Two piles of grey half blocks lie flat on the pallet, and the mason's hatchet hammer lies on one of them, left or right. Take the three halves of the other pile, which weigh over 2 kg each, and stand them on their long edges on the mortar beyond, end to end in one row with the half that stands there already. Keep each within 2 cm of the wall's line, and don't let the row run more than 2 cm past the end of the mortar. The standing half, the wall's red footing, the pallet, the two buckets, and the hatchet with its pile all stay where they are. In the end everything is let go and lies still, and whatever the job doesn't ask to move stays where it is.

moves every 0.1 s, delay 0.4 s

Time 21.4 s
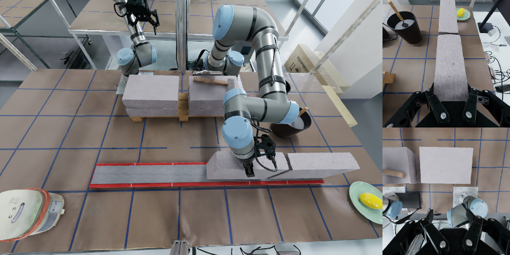C559 R445604447500600500400500496089 L566649289546589499502497400076

hold
L502502500500500499490
L504504500500500498490
L505505500
L506505500500500497490
L507506500500500497490
L507506500500500497490
L506505501
L506504501500500497490
L506504501
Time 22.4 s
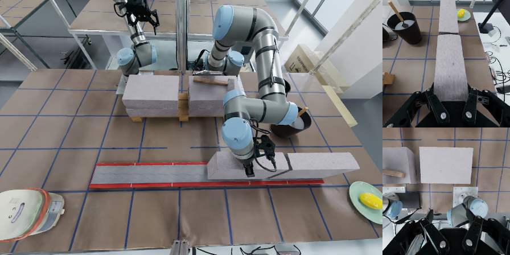C559 R445604447500600500400500496089 L567650289547588499502497400076

L506504500
L505504500501500498490
L505504500
L504503500
L503503500
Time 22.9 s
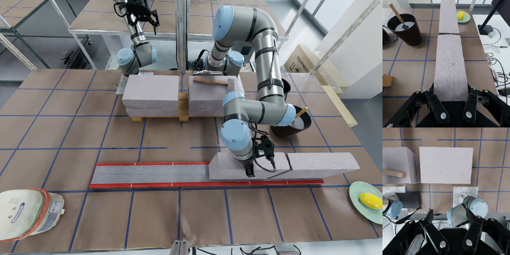C559 R445604447500600500400500496089 L568652290549587499502497400076

L502503500
L502503500
L501503500
L501504500
L501503500
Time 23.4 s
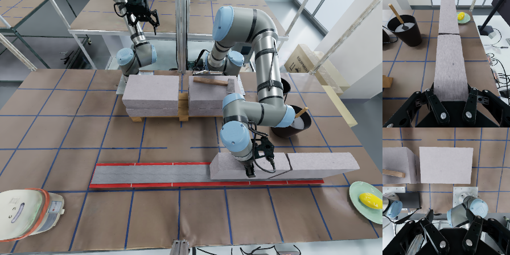C559 R445604447500600500400500496089 L569653290550587499502498400076

L501503500
L501503500
L501503500
L501504500
L501505500
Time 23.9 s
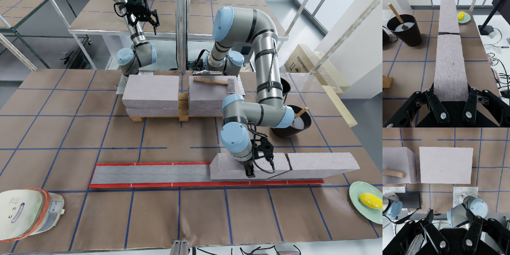C559 R445604447500600500400500496089 L569654290550586500502498400076

L501504500
L501503500
L501503500
L501503500
L501503500
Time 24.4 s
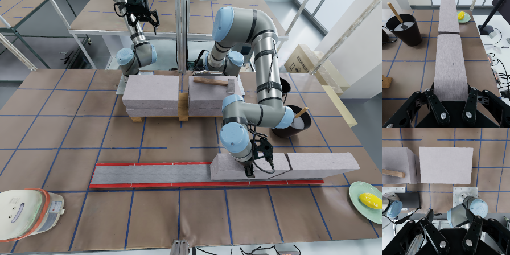C559 R445604447500600500400500496089 L570655289550586499502498400076

L501503500
L500503500
L500503500
L500503500
L500502501500500499514
L500502501500500499512
L501502501500500499512
L501502500500500500512
L500502501500500500511
L500502501
L500496501
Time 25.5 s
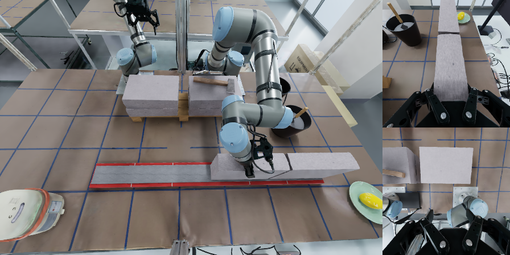C559 R445604447500600500400500496089 L570655289551586499502498400077

L500490501
L500472501
L500455500
L511447510
L523443520
L534443529
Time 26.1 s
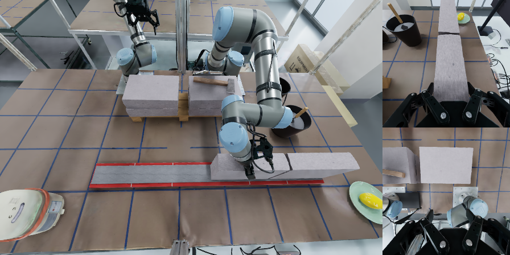C559 R445604447500600500400500496089 L570654289551586499502497400088

L541444535
L545446539
L547447541
L548447541
L548447542
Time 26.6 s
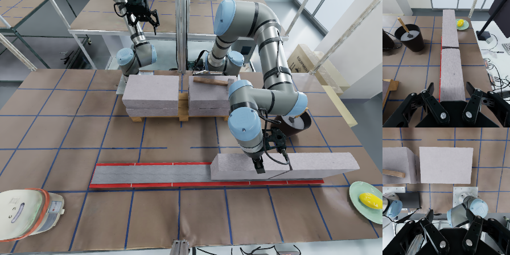C559 R445604447500600500400500496089 L574639293551586499502497400088

L548447542
L548447542
L536460532
L525474522
L514486513
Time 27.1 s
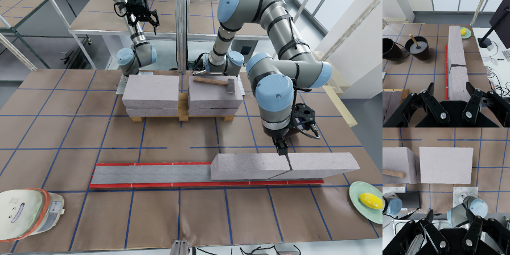C559 R445604447500600500400500496089 L589622305551586499502497400088

L507494507
L503497503
L501499502
hold
hold
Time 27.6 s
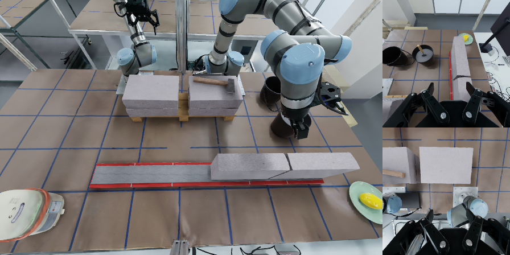C559 R445604447500600500400500496089 L599611313551586499502497400088

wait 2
R502509495
R506531485
R510563473500501500500
R511595464500502500500
R510617463500503500500
R506596472
